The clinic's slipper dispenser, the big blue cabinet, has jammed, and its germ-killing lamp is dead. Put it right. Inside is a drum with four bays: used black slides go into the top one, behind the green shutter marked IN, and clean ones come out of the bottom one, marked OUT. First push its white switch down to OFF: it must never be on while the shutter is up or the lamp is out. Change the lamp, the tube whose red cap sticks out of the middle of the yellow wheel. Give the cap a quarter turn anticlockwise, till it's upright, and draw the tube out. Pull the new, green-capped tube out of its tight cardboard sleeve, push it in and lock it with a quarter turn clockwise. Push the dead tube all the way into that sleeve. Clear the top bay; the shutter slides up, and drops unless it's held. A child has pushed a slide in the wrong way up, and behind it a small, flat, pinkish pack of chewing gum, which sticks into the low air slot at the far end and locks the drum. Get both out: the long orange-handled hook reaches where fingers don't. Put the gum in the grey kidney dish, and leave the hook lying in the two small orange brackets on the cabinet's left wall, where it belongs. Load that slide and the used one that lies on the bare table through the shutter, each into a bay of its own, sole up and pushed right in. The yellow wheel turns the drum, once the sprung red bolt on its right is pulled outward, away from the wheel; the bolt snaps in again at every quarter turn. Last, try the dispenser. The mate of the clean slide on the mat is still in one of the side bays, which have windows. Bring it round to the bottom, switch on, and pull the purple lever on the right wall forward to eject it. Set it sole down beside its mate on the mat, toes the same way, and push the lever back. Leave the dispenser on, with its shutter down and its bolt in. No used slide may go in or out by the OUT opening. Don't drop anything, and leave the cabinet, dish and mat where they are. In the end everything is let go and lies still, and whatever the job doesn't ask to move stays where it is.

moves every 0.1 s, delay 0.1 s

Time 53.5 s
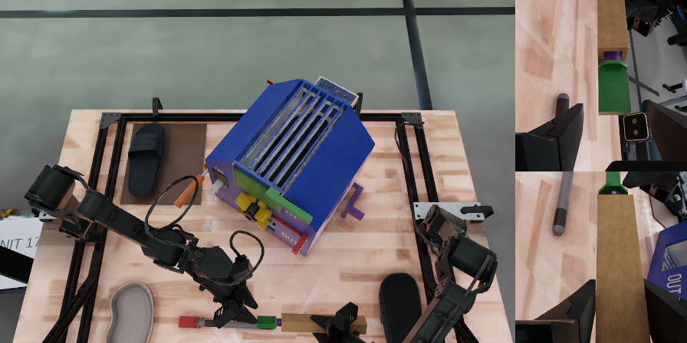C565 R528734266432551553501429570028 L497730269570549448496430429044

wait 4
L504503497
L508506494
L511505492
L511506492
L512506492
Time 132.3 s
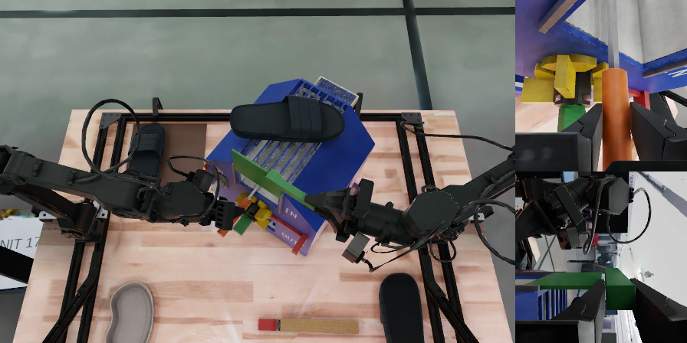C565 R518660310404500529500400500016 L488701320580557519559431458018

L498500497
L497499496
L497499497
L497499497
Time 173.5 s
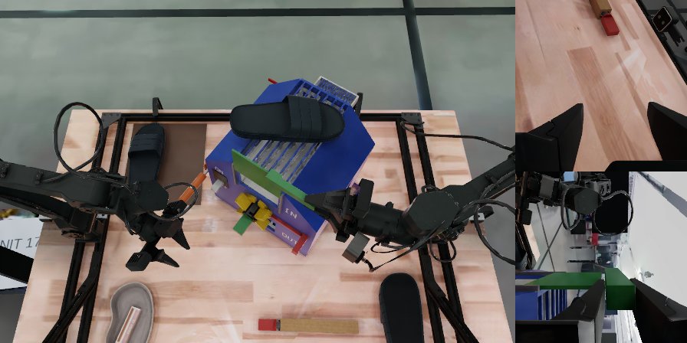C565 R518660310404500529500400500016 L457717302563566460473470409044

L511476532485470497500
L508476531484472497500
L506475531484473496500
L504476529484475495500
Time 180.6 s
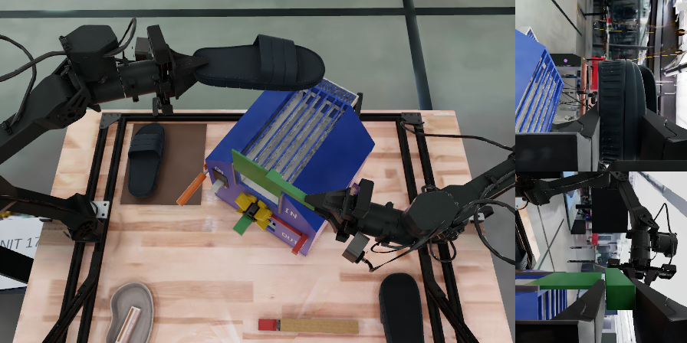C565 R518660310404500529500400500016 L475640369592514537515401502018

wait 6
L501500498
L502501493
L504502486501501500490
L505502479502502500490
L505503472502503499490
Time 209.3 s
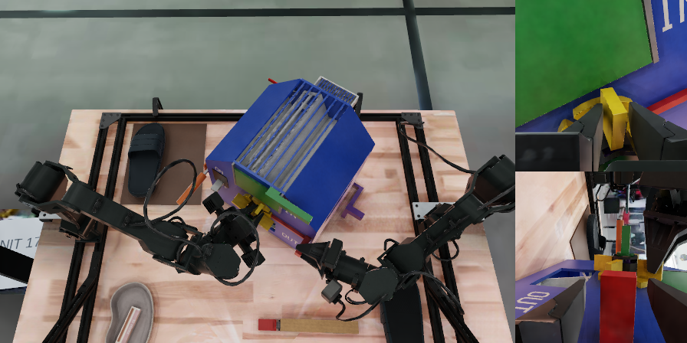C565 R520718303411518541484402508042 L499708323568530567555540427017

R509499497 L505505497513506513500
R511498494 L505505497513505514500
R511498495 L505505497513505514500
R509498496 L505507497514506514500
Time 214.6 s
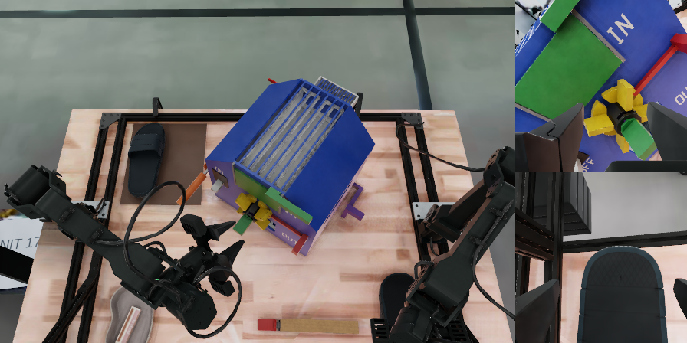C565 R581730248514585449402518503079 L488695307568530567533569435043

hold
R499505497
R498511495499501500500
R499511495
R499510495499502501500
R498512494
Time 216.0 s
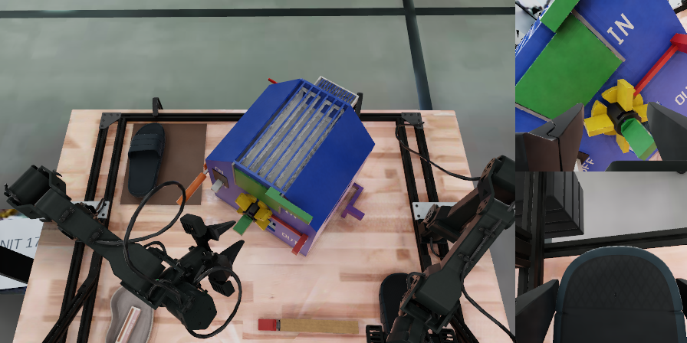C565 R581743245512584447402517505079 L488695307568530567533569435043

hold
R501501500500500500476
R500500500500500500476
R499500500500500500484
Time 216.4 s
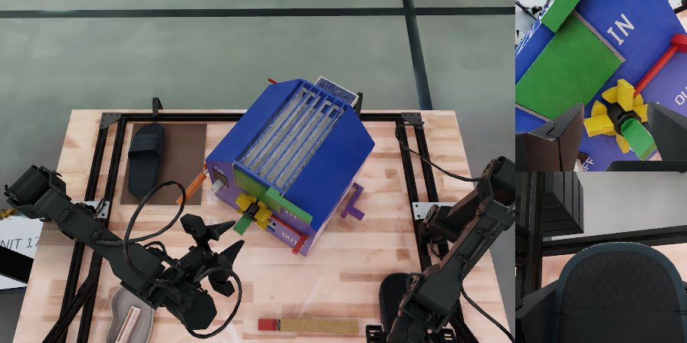C565 R581744245512584447402517505069 L488695307568530567533569435043

R500500500500500500487
R499500500500501500487
R500500499500500500487
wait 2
R489486504504500500490
R478471508508500500490
R474463511510500500490
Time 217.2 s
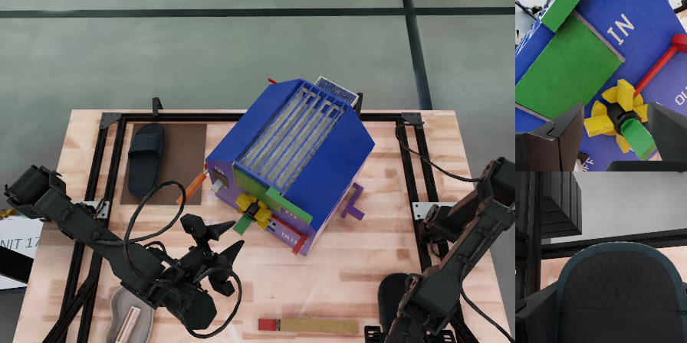C565 R577738246512587452402517506069 L488695307568530567533569435043

R476463510510500499490
R476461509510501499490
R477462509510500499490
R486477506505500500490
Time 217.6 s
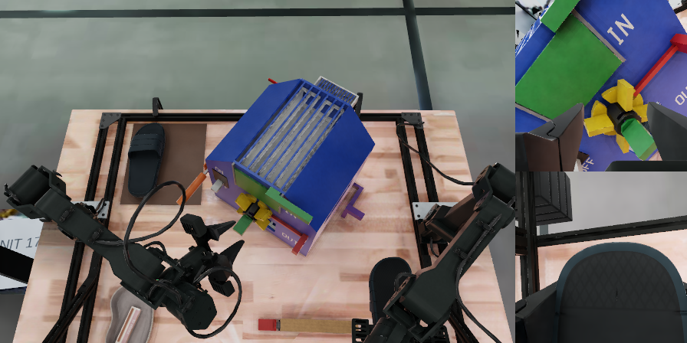C565 R567723250513592464402518509069 L488695307568530567533569435043

R496492502
hold
hold
R495500499500502501490
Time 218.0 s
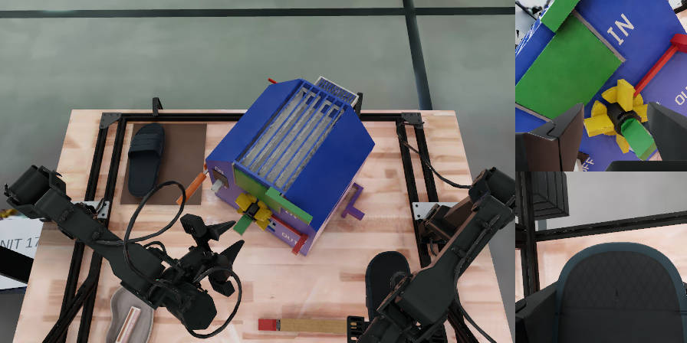C565 R566721250513593465402517509069 L488695307568530567533569435043

R482498500501509502490
R464496501501520503490
R448493504500529505490
R437491507499535506490
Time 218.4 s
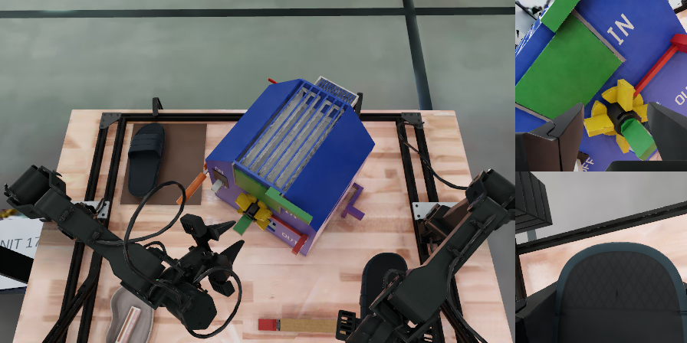C565 R554720251501594465406513532069 L488695307568530567533569435043

R430488512498539506490
R427486518496541507490
R428485523495542507490
R434485526494539507490
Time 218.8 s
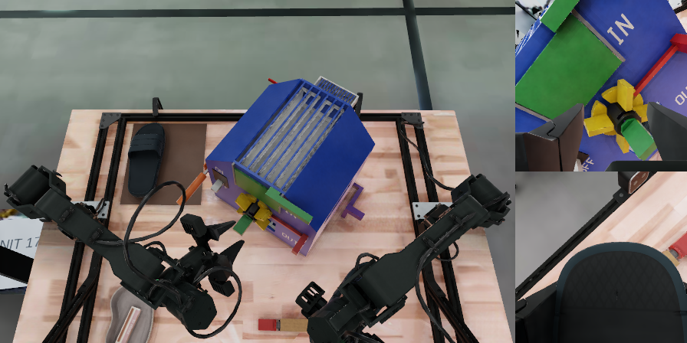C565 R525715258472591469436507577069 L488695307568530567533569435043

R444486526494533506490
R458488522495525505490
R475493514497515503490
R490497506498506501490
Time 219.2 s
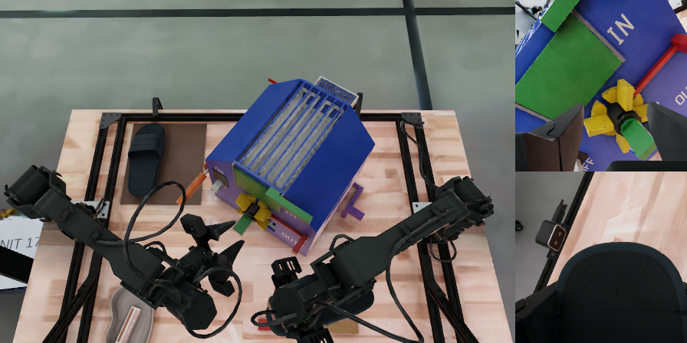C565 R508711267456587477469509594069 L488695307568530567533569435043

R498499501
hold
hold
hold
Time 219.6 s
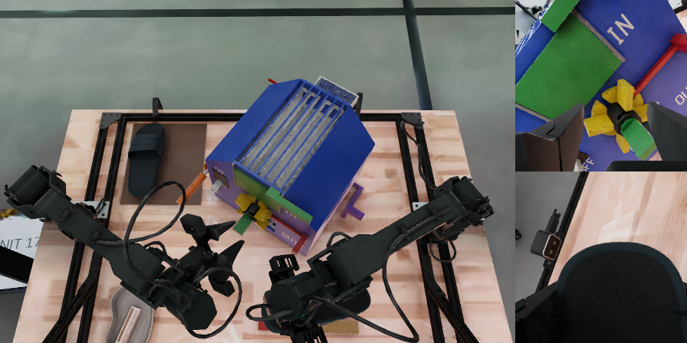C565 R507711267456587477469510595069 L488695307568530567533569435043

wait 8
L500501498
L502503497500502501500
L503506493501505503500
L505509490502507505500
L507511486503509505500
L508513483504511506500
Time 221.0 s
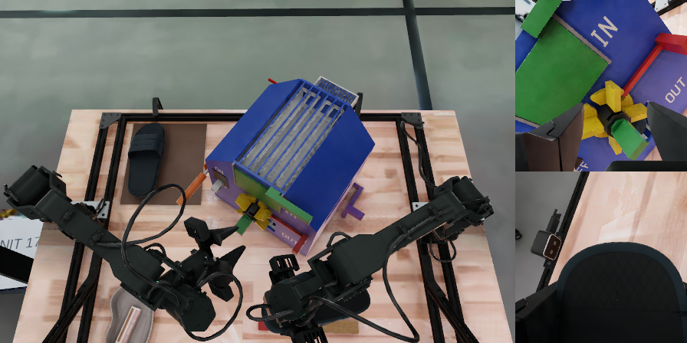C565 R507711267456587477469510595069 L489698304572533562524571434043

L508515480505513506500
L508515478506515506500
L509515477507517506500
L508513475508518505500
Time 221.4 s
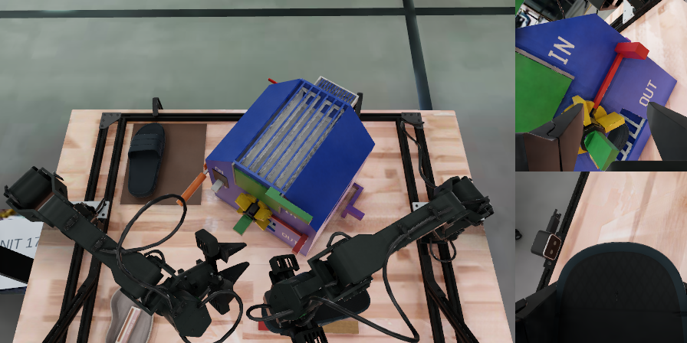C565 R507711267456587477469510595069 L493704295580535549505578437043

L507512474510519504500
L506510473511520503500
L505508473512520502500
L503506473512519500500
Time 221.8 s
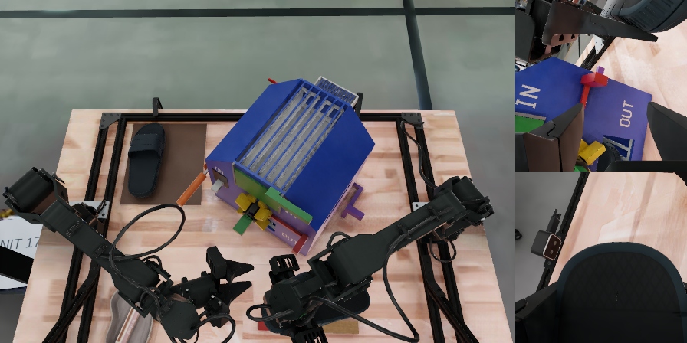C565 R507711267456587477469510595069 L495708285590533530485585450043

L501504474513519498500
L500502476514518496500
L498500478514517495500
L496499480513515495500
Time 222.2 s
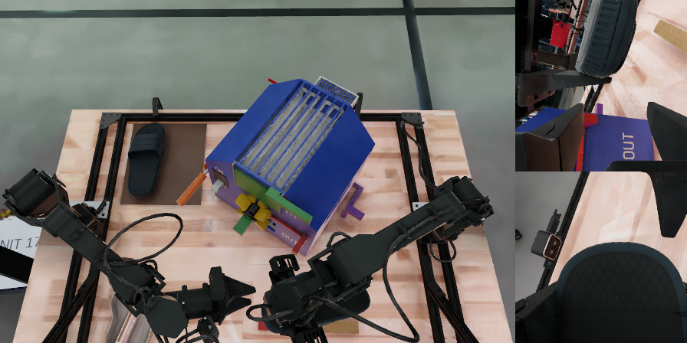C565 R507711267456587477469510595069 L495709275596525511479594472043

L495497481512514495500
L495496484511512494500
L495497487510510494500
L495497490508507495500
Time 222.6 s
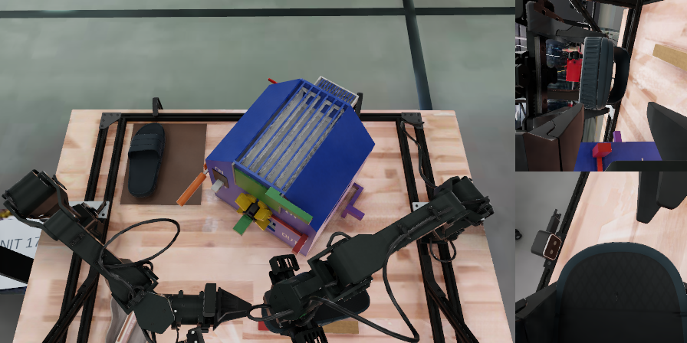C565 R507711267456587477469510595069 L493707269599516497484598489043

L496498492506505497500
L498499495503503498500
hold
hold
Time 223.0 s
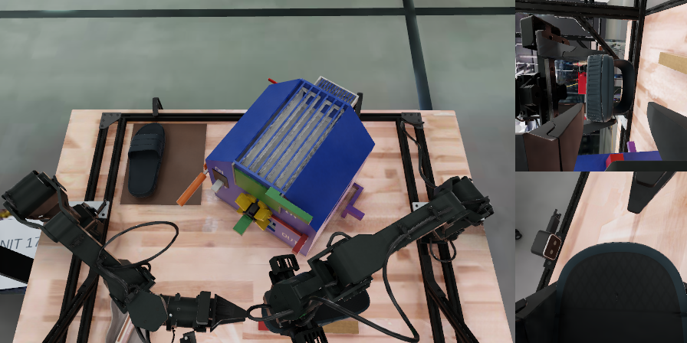C565 R507711267456587477469510595069 L492707266599513493487599495043

hold
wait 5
L505498500501500499500
L510499500502500498500
L513498500502500497500
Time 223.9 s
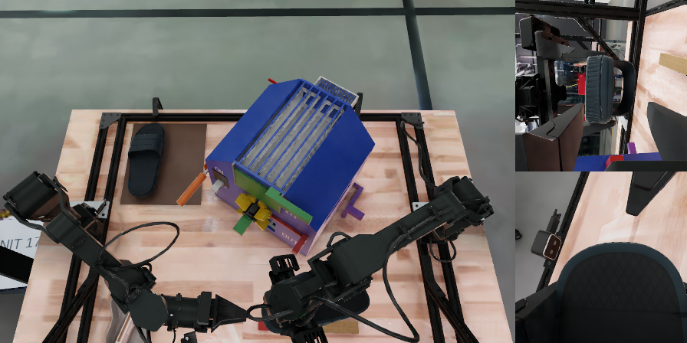C565 R507711267456587477469510595069 L494707266599512493487599496043

L512498499502500497500
L510497499502500497500
L508497499
L508498499
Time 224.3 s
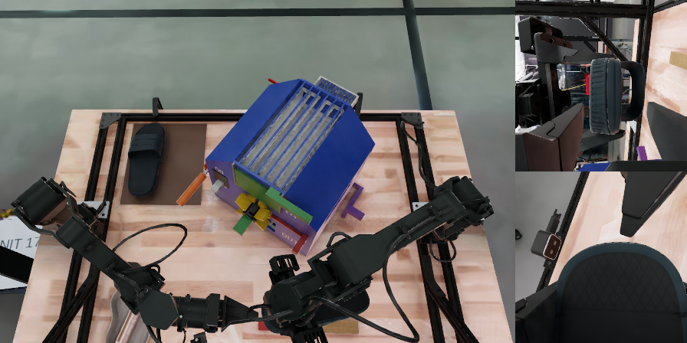C565 R507711267456587477469510595069 L498706266599509494491600499043

L508498499
L507500499
L506499500
L506500500
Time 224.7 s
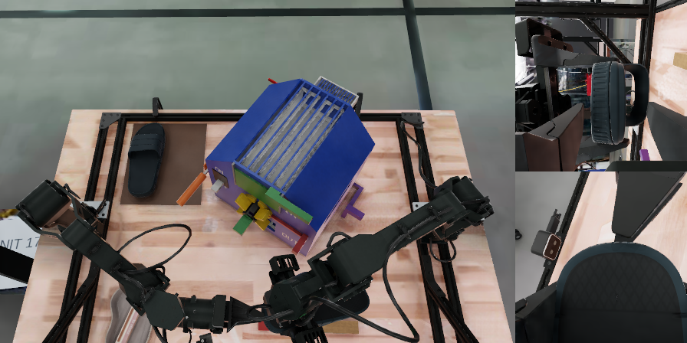C565 R507711267456587477469510595069 L501706266599509494491600499043

L505500500
L505500500
L505499500
L505499499
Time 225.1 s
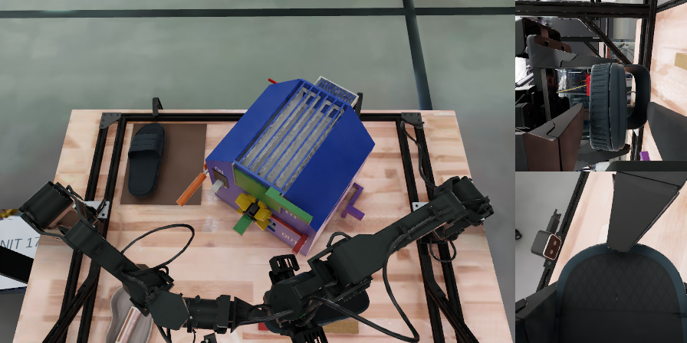C565 R507711267456587477469510595069 L503707266599509494491600499043

L505498500
L505499500
L505499500
L506499500
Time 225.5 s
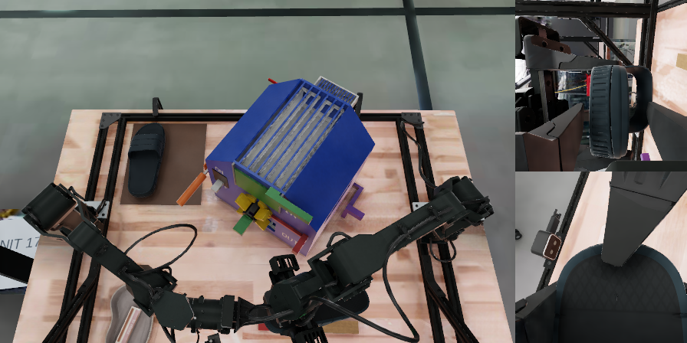C565 R507711267456587477469510595069 L505707266599509494491600499043

L505499500
L505499500
L502499499500500499463
L501500499500500499463
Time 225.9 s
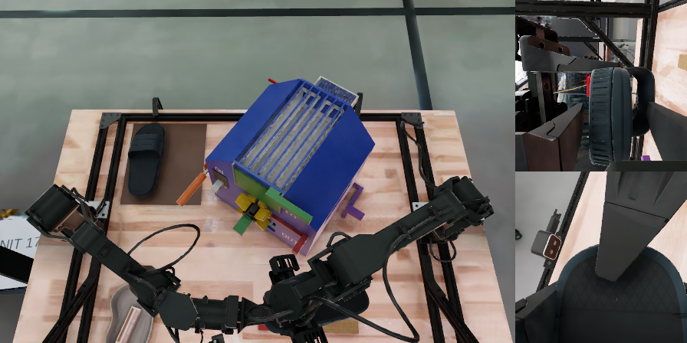C565 R507711267456587477469510595069 L506707266599509494491600498032

L500499500500500499475
L500500500500500500488
L500501500500500500489
L500501500500500500489
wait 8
R500499500500500501514
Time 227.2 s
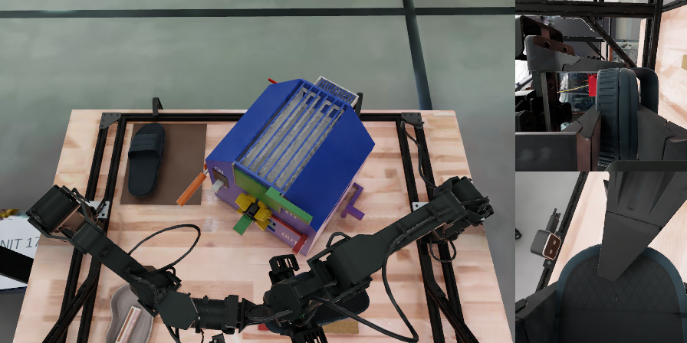C565 R507711267456587477469510595069 L506706266600508494492600498018

R500500500500500501512
R500501500501500500509
hold
R500502500 L500498500
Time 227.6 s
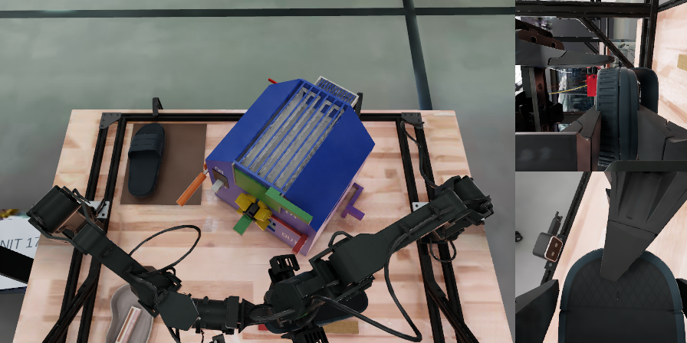C565 R507710267455586476469510595079 L506708266599509493491600499018

R501503500 L500498500
R500503500
R510485505
R520468511
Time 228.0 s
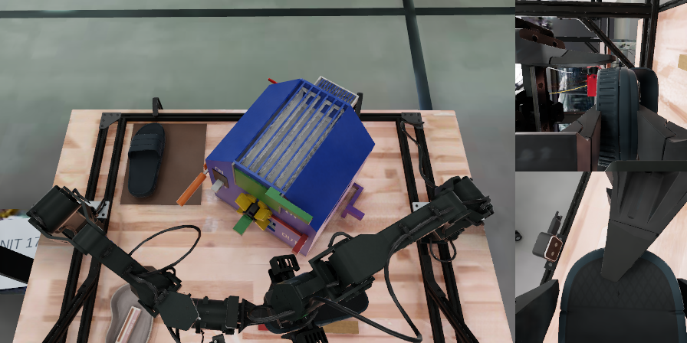C565 R508709267455586477469509594079 L506707266599509493491600499018

R516464509496500506500
R509472505493500512500
R504477502492501515500
R504477502492501515500
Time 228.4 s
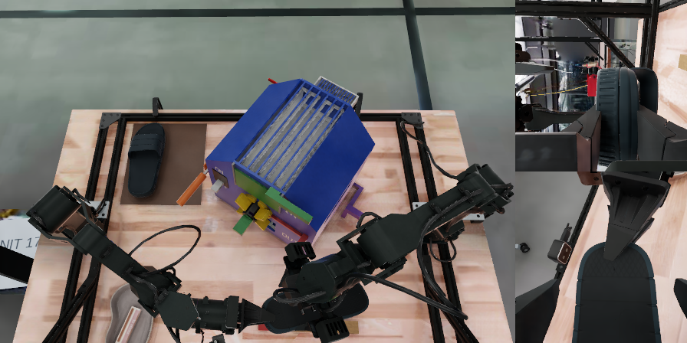C565 R513695270444577470467512594079 L506707266599508493492600499018

R502488500495500508500
R501498501
R500503501
R500503500
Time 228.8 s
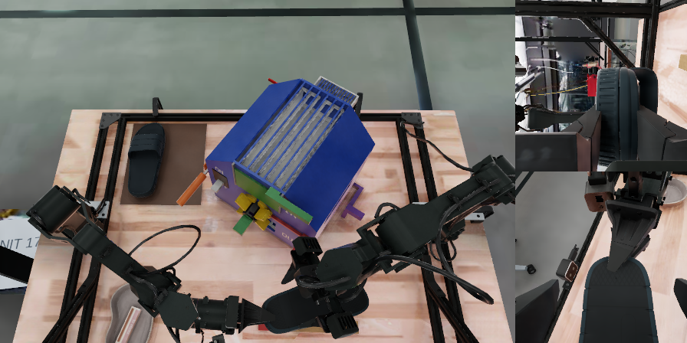C565 R514691270438571467466513593079 L506707266599508493492600499018

R500503500
R500503500
R500503500
R500503500
R500502500
R500502500
R500503499
R500503500
R500502500
R500503500
R500503500
R501503500
R500503500
R500503501
R500502500
R500502500
R500502500
R500502500
R500503500
R500503501
R500503500
R500503500501500500500
R499502500503499503500
R497502501505497505500
R494501503508496508500
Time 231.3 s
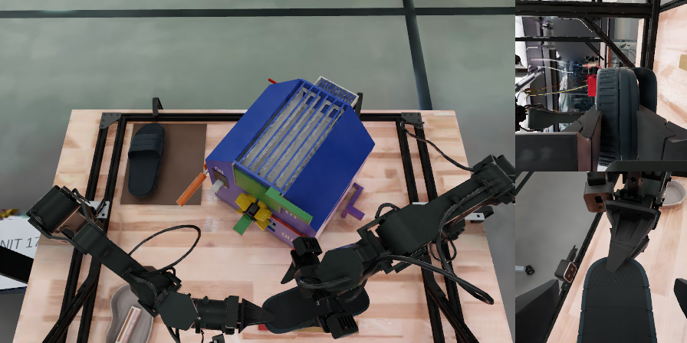C565 R513691270435569468465510593079 L506707266599508493492600499018

R493501505511495511500
R493500506513495514500
R493499506515495515500
R493498507517495516500
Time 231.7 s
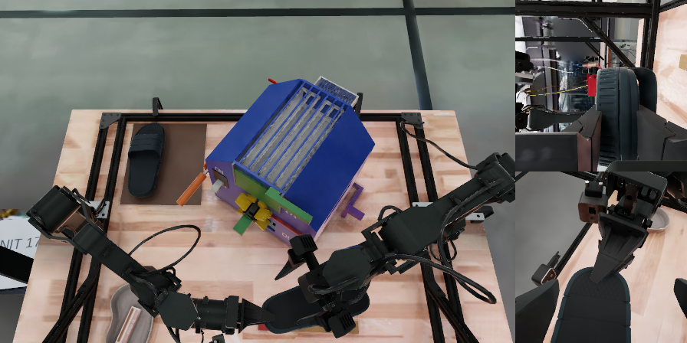C565 R510690272426561474458487590079 L506707266599508493492600499018

R493497509519495517500
R494497511521496517500
R496495512522498518500
R498495513523499518500
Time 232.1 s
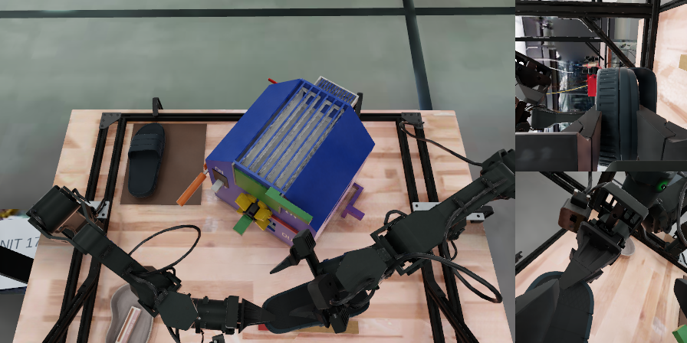C565 R508688276413548484460453578079 L506707266599508493492600499018

R500493515524500517500
R502495516525501515500
R505494517524503514500
R507496518524504513500
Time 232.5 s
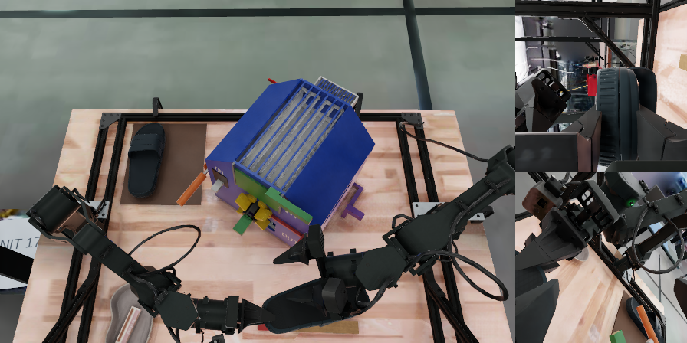C565 R509684282405530497474422557079 L506707266599508493492600499018

R509496519523506511500
R511497519522507510500
R512498520521507508500
R513499519519507506500
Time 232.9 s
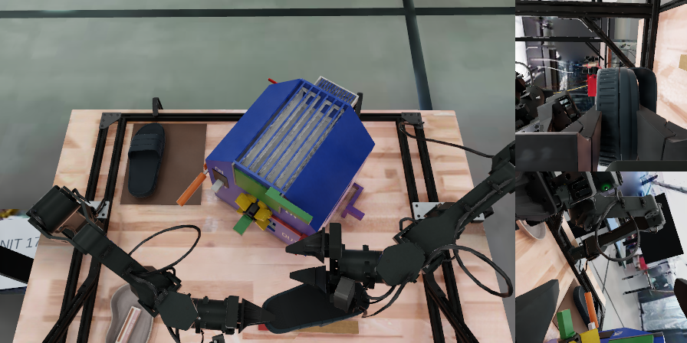C565 R513682289402513511491406531079 L506707266599508493492600499018

R513500518517508505500
R513502516515508503500
R512502514513507502500
R511502513511506501500
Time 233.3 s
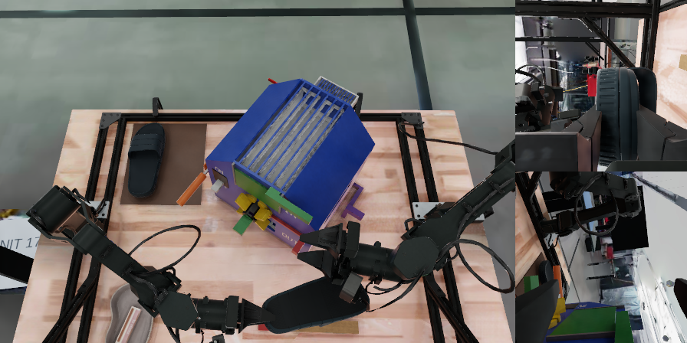C565 R518681296403504523498401511079 L506707266599508493492600499018

R509504511509505501500
R507503508507504500500
R504502505504503500500
R502503501
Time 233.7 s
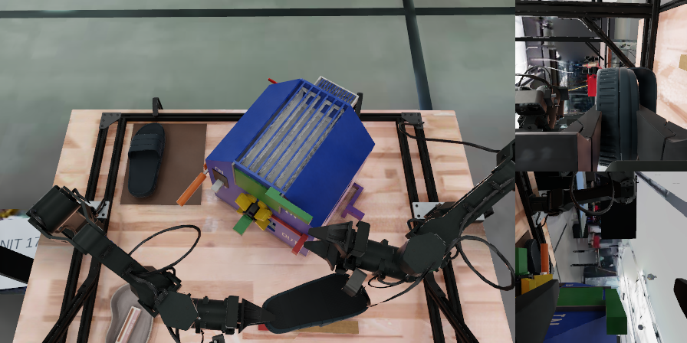C565 R521681300404500528500400501079 L506707266599508493492600499018

R500503500
R500502500
R499503500
R500502500
R500502500
R500502500
R500502500
R499502499
R499502500
R500503500
hold
R500502500
R499502500
R499502499
R500502500
R500503501
R500503499
R500502500
R499502500
R499502500
R500502500
R500502499
R500502500
R500503500
R500502500
R498503504500500499460
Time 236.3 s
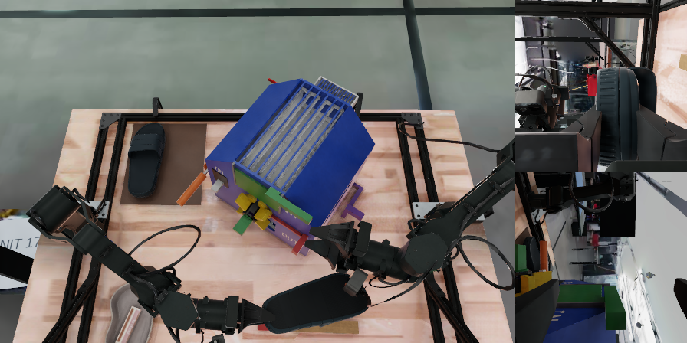C565 R521681300404500529501400501079 L506707266599508493492600499018

R497503508501500499460
R496502510501500500469
R497501510500499500489
R497500510
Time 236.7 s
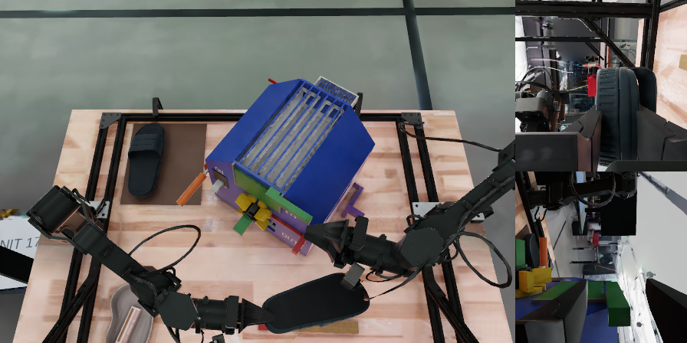C565 R520681304404500529501400501037 L506707266599508493492600499018

R497501510
R496501510
R496502510
R497501510
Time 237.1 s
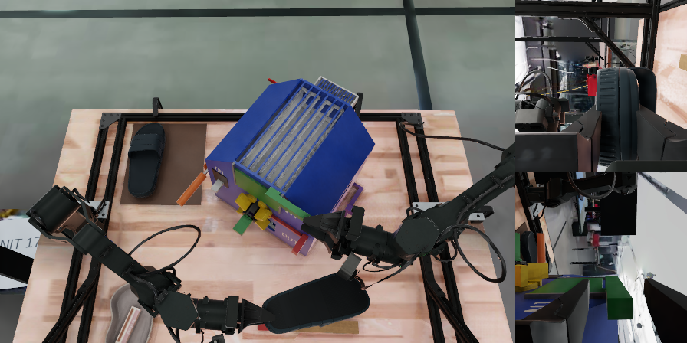C565 R519681308404500529500400501037 L506707266599508493492600499018

R497502510
R498502506501500500470
R499502502501500500470
R500501500500500500482
